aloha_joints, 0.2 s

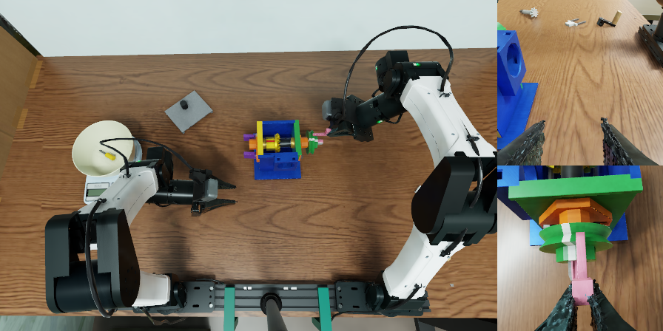R joints 1 119 100 -72 -37 -92, 394 -150 143, -1 61 -79, 100 2 0, 9. L joints 4 95 46 -53 74 104, 235 106 134, 2 -96 -29, -100 -2 1, 30. Camera 68 33 799, 34 4 -94, 0 -100 -4
[0.071, 1.667, 0.796, -0.932, 1.283, 1.813, 0.33, 0.015, 2.073, 1.743, -1.261, -0.651, -1.604, 0.10]

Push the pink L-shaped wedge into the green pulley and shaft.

[0.071, 1.667, 0.796, -0.932, 1.283, 1.813, 0.33, 0.009, 2.098, 1.752, -1.245, -0.648, -1.612, 0.00]
